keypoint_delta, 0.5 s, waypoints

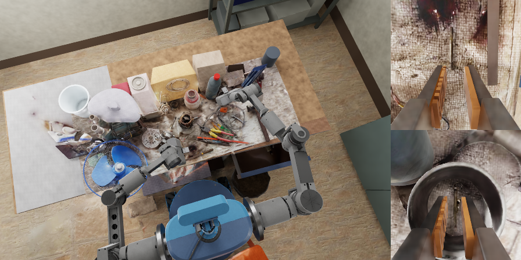R 166 1314 529, -18 91 38, 89 0 45, 11. L -76 1315 187, 22 97 6, 29 -1 -96, 14. Camera 1348, 0 97 24, 100 0 0

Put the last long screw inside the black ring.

R494425487495501488483502490 L432394489535487536528487523
